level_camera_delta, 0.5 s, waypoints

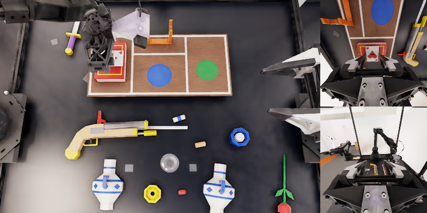R 174 377 132, -100 -5 -1, -1 5 100, 60. L -140 614 313, 1 100 -1, -1 -1 -100, 45. Camera 693, -1 96 27, 100 1 0

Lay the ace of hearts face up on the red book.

R500499500500500500500 L496503500500500500489
